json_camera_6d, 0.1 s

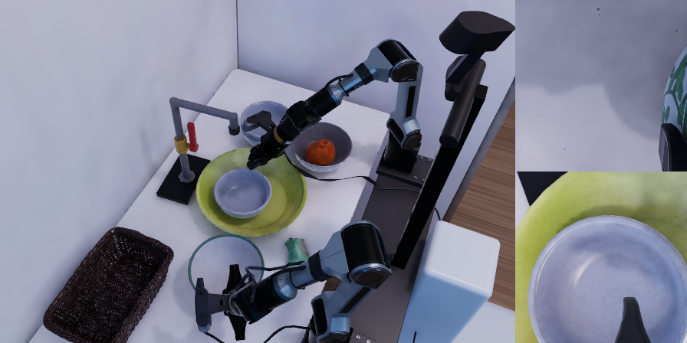R -2 -26 1375, -50 50 71, 64 -34 69, 42. L -64 305 1176, -24 23 94, -10 -97 22, 7. Camera 1186, 0 -63 -78
{"right": {"position": [-0.002, -0.026, 1.375], "rotation": [-0.585, -0.798, 0.146, 0.639, -0.342, 0.689], "gripper": 0.042}, "left": {"position": [-0.064, 0.305, 1.176], "rotation": [-0.966, 0.039, -0.255, -0.096, -0.972, 0.216], "gripper": 0.007}}

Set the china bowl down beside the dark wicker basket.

{"right": {"position": [0.000, -0.023, 1.382], "rotation": [-0.586, -0.797, 0.145, 0.638, -0.344, 0.689], "gripper": 0.042}, "left": {"position": [-0.066, 0.313, 1.183], "rotation": [-0.966, 0.018, -0.258, -0.079, -0.971, 0.227], "gripper": 0.000}}
